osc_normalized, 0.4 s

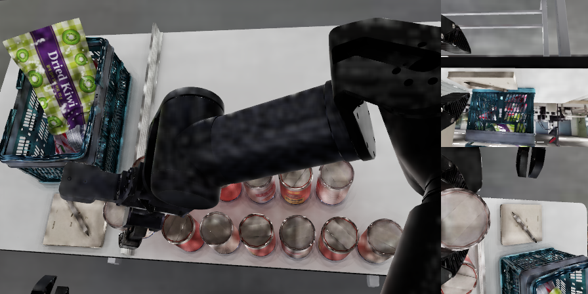R 303 84 169, 4 53 -85, 100 -7 1, 64. L 183 289 32, 95 -4 -31, 31 -2 95, 54. Camera 145 -206 866, 38 16 -91, 3 -99 -16

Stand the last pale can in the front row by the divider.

[-0.014, 0.005, -0.283, 0.004, -0.002, 0.019, 0.04, 0.000, 0.000, 0.000, 0.000, 0.000, 0.000, -0.10]
